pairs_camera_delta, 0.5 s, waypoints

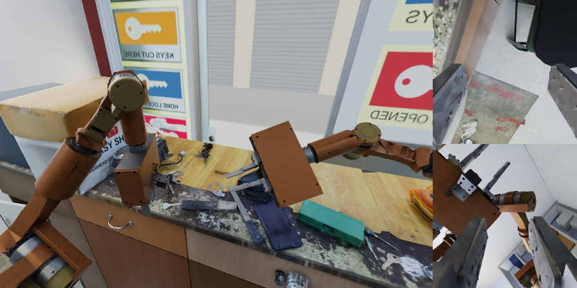R 38 80 434, -93 35 7, 32 90 -28, 21. L -162 143 495, 0 88 47, 7 47 -88, 42. Base. Camera 460, 0 -88 -47

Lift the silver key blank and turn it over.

R: position x=+0 y=+0 z=+0 grip=-1 | L: position x=+0 y=+0 z=+0 rotation rx=+0.0 ry=+0.1 rz=+0.0 grip=-1 | base forward=+18 left=-18 turn_left=+1.0
